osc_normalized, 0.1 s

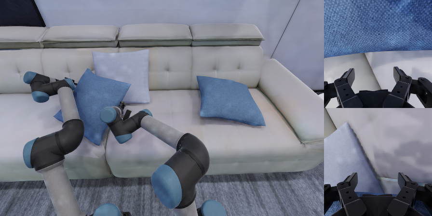R 550 240 120, 75 0 -66, -60 42 -68, 73. L 772 614 135, 51 -47 -72, -60 40 -69, 71. Camera -200 0 850, 73 -2 -69, -3 -100 0

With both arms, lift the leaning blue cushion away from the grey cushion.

[0.003, 0.002, 0.000, 0.000, 0.000, 0.000, -0.71, 0.000, 0.001, 0.002, 0.000, 0.000, 0.000, -0.68]
